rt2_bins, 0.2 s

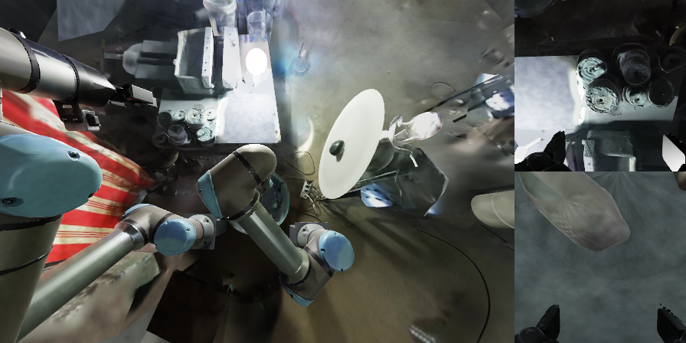R 262 157 190, 13 5 -99, -89 45 -10, 87. L 370 352 886, 49 2 -87, -5 100 -1, 88. Camera 88 -5 1216, 30 2 -95, 7 -100 0

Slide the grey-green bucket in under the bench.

0 137 143 128 128 128 128 1 128 128 128 128 128 128 0
